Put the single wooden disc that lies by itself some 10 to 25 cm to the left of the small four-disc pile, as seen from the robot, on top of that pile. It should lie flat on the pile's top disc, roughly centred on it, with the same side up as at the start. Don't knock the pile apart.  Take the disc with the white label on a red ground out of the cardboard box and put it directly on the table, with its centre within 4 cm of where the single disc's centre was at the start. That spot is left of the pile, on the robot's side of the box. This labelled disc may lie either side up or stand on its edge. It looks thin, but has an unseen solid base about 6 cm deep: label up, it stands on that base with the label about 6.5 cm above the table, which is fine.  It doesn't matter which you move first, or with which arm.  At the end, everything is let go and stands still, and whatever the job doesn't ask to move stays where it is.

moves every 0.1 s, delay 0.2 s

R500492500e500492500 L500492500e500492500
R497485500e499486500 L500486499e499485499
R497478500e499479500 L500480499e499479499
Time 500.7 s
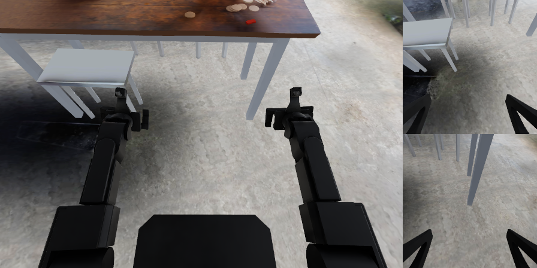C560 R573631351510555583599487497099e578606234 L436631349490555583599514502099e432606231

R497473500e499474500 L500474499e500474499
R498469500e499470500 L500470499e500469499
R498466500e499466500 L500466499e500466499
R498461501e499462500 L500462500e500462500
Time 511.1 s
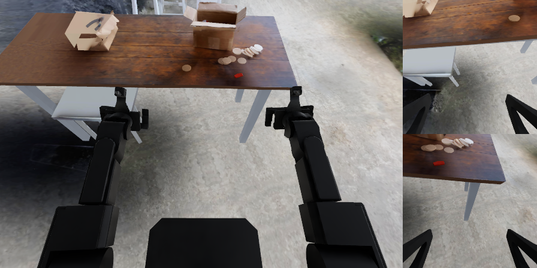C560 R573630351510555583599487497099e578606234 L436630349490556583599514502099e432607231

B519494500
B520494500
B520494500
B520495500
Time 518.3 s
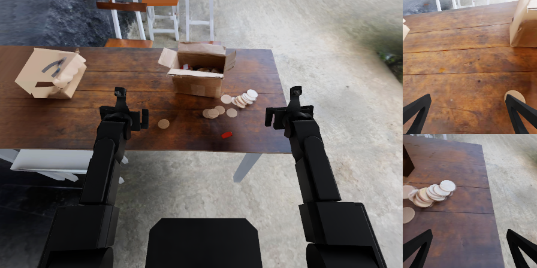C560 R573630351510555583599487497099e578606234 L436630349490555583599514502099e432607231

B520495500
B520495500
B520495500
B520494500
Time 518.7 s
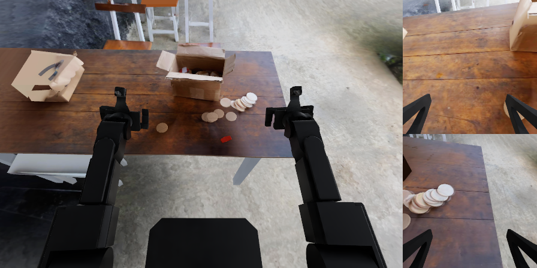C560 R573630351510555583599487497099e578606234 L436630349490555583599514502099e432607231

B520494500
B520494500
B520494500
B520495500
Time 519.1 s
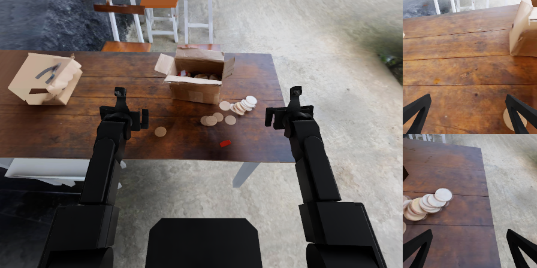C560 R573630351510555583599487497099e578606234 L436630349490555583599514502099e432607231

B520495500
B520495500
B520494500
B520494500
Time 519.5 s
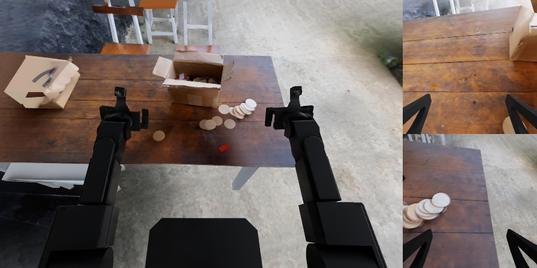C560 R573630351510555583599487497099e578606234 L436630349490555583599514502099e432607231

B520494500
B520494500
B520495500
B520495500
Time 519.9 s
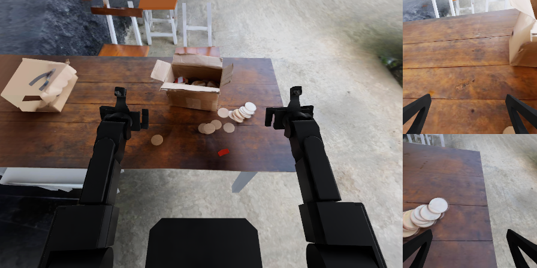C560 R573630351510555583599487497099e578606234 L436630349490555583599514502099e432607231

B520495500
B515496500
B510497500
B505498500
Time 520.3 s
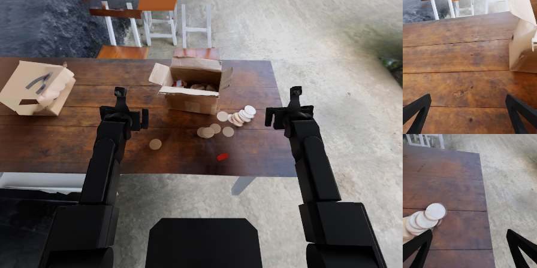C560 R573630351510555583599487497099e578606233 L436630349490555583599514502099e432607231

hold
hold
hold
L503500496498502499500
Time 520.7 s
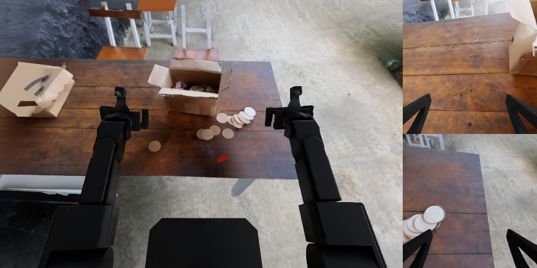C560 R573630351510555583599487497099e578606234 L436630349491556582599514502099e432607231

L506501492496505499500
L514501484492510497487
L517504475487513497487
L516506471486515498482
L519506473486517497490
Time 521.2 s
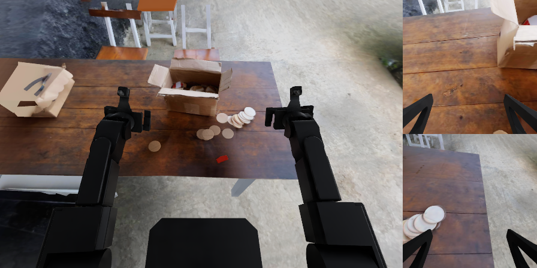C560 R573630351510555583599487497099e578606234 L443631342506567574599507486083e429606230

L518517474489513498489
L516526474492509499495
L516540475493506499500
L511546481495503500500
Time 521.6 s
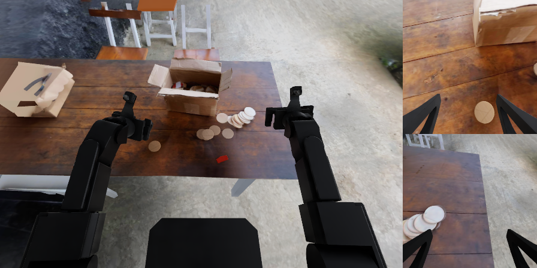C560 R573630351510555583599487497099e578606234 L450636335520574564595501470070e425605227

L505540486495501501500
L506531487495500500500
L505519491
L506513492
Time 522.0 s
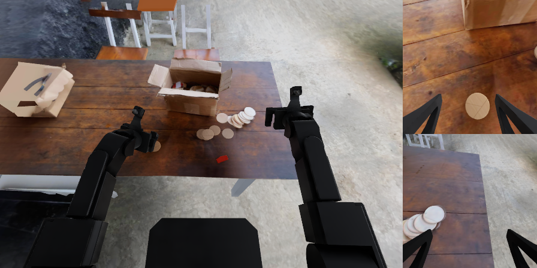C560 R573630351510555583599487497099e578606234 L451645332519575563595502469070e425605225

L506510493
L507509493
L507510493
L507510493
L505508494
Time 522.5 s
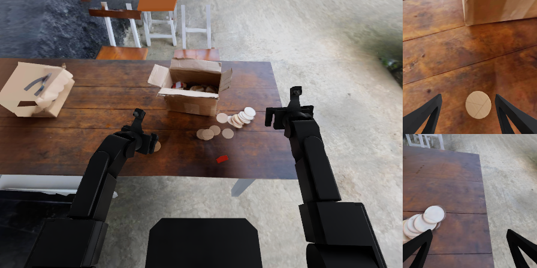C560 R573630351510555583599487497099e578606234 L451646331519576562595501469070e425605225

L502504497
hold
hold
hold
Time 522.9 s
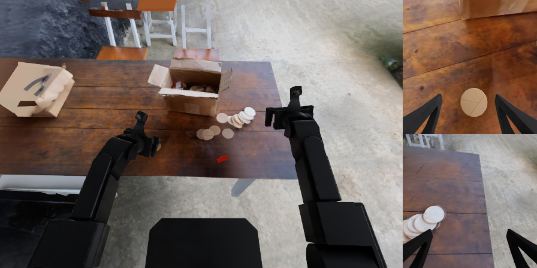C560 R573630351510555583599487497099e578606234 L452648330520577561595500468070e426605224

hold
L502503499
L503507497
L505514494
L505519491
L504518492
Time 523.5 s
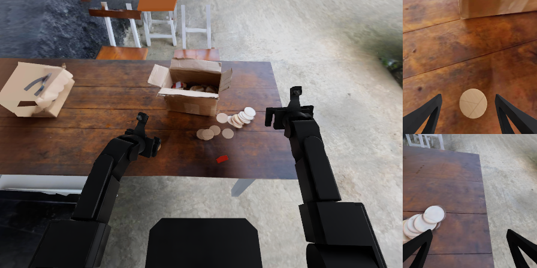C560 R573630351510555583599487497099e578606234 L453650330520576562595501468070e426606224

L502515495
L499508499
L499505500
hold
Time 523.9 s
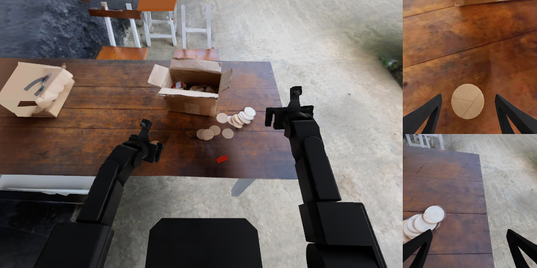C560 R573630351510555583599487497099e578606234 L454657327520577561595500468070e427606223

hold
L500498502
L500498502
L500498502
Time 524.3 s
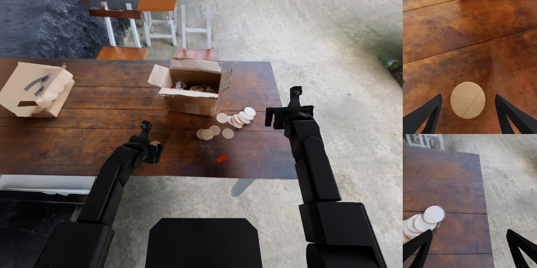C560 R573630351510555583599487497099e578606234 L454657327520577560595500468070e427606223

L500498502
hold
L500500501
L500502500
L500503500
L500503501
L500502501
L500500500
hold
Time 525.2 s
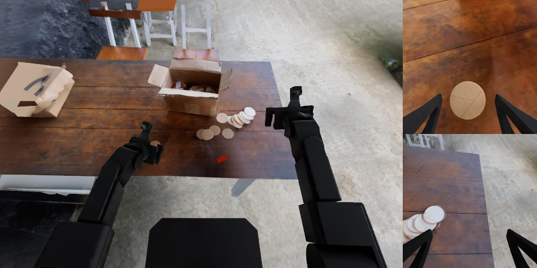C560 R573630351510555583599487497099e578606234 L454658327520577561595500468070e427606223

hold
hold
L500500500500500500484
L500500500500500500484
L498500501500500500491
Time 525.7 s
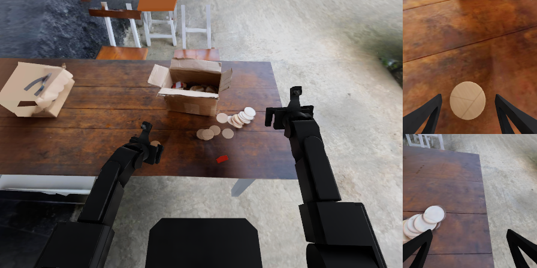C560 R573630351510555583599487497099e578606234 L455658327521577561595500468063e427606223

L497500500
L497500500
L497500500
L497500500500499500488
L497500500500499500488
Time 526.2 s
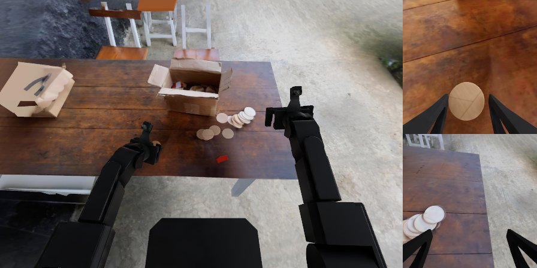C560 R573630351510555583599487497099e578606234 L455658327521577561595500468053e428606223

L497500500500500500492
L497500500500500500495
L497500500500499501495
L497500500500499501495
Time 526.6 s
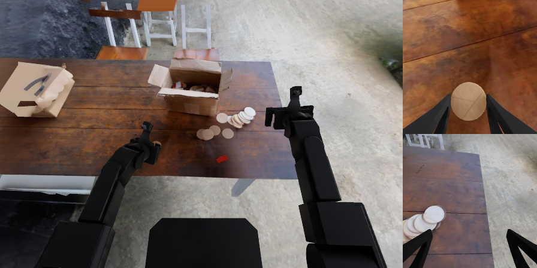C560 R573630351510555583599487497099e578606234 L455658327520577561595500468046e428606223

L498500500500500500505
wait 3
L499495500
L499489500
L503476500
L507462503
L530463505504500499500
L551472504504500499500
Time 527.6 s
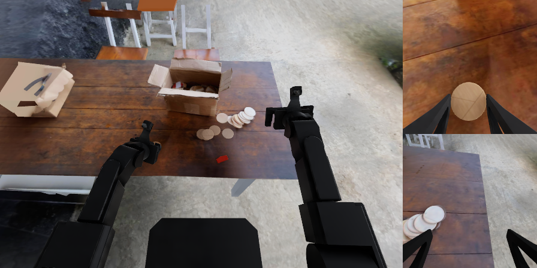C560 R573630351510555583599487497099e578606234 L455654327520579558595500468046e430607223

L575485500503502497500
L582488500503503496500
L574490500502502497500
L569491501502502498500
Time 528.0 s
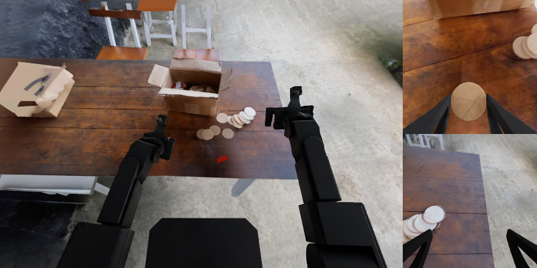C560 R573630351510555583599487497099e578606234 L475649327518578560595502469046e441609224

L561495500501502497500
L553494502501502497500e520500515
L534493504e506499516
L524492505502503500500
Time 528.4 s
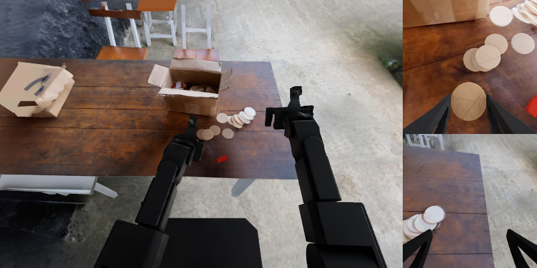C560 R573630351510555583599487497099e578606234 L498649326519578560595500469046e453610226

L510494504
L506494504
L506491504
L506491505
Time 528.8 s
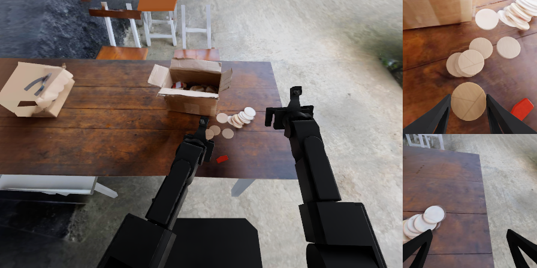C560 R573630351510555583599487497099e578606234 L501650326520578559595501468046e454610229

L506490505
L506491505
L505492504
L504493503
L502495501
L501496502
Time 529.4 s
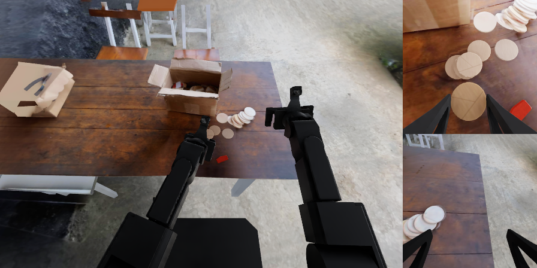C560 R573630351510555583599487497099e578606234 L502649327520578560595500468046e455610229

L501496501
L500497501
L500498501
L500499500
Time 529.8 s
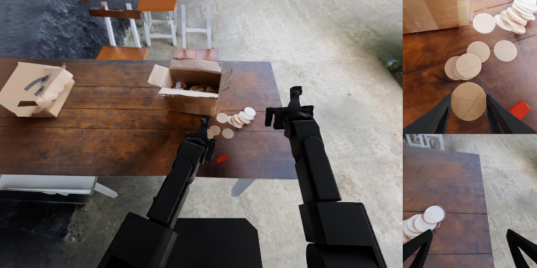C560 R573630351510555583599487497099e578606234 L502648327520577560595501468046e455610229

hold
L502500505
L503501510
L507503519
L508509523e498496532
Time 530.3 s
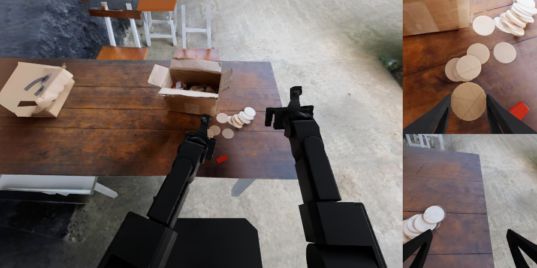C560 R573630351510555583599487497099e578606234 L503646330521576562595501467046e456609234

L508514523e496494535
L506516523498501502500
L497521512497500502500
L495523503496499502500
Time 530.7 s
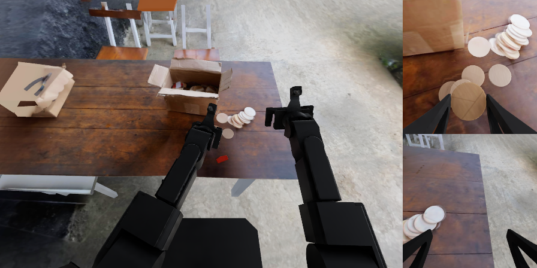C560 R573630351510555583599487497099e578606234 L508647341522575563595500467046e457608243

L495521497496499501500e491498508
L496517497e490497509
L495512499500502503500
L485515499499500503500
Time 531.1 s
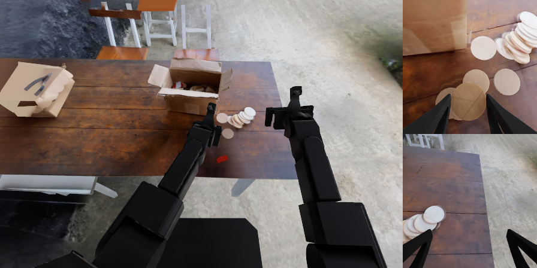C560 R573630351510555583599487497099e578606234 L511650341523575562594498467046e456607247

L484516497497499503500
L486513497498499503500
L488510498498499502500
L488511497498499502500
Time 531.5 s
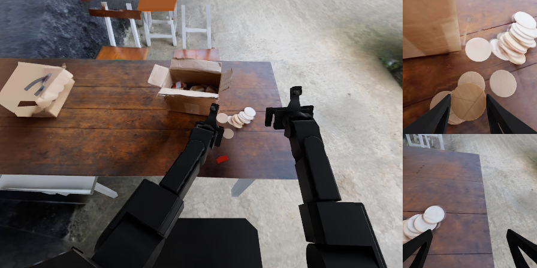C560 R573630351510555583599487497099e578606234 L510651342523575562594498467046e456607248

L488510497498499502500
L489509498e491499502
L493505498e493499502
L498502499
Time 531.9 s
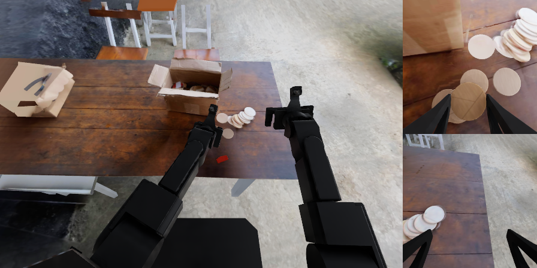C560 R573630351510555583599487497099e578606234 L508654341521577561595499468046e455607248

hold
L501498501
L501498501
hold
hold
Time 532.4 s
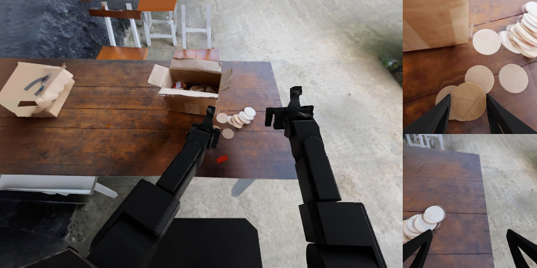C560 R573630351510555583599487497099e578606234 L507654341521577561595500468046e454607248

hold
hold
L500500500500500500518
L500499500500500500518
L500500500500500500513
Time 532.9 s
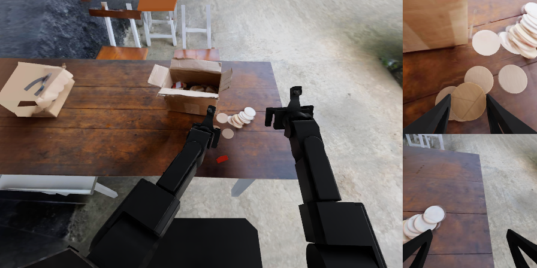C560 R573630351510555583599487497099e578606234 L507654341521577561595500468050e454607248

hold
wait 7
L499494498
L499489496
L496472493500500500500
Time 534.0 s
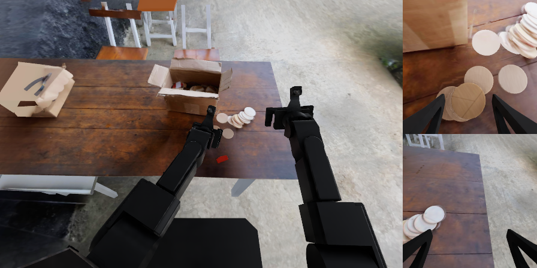C560 R573630351510555583599487497099e578606234 L507654341520577560595500468062e453607248

L493458491499499500500
L485443494498498501500e482498501
L480436497495497501500e481495511
L476429505495497502500
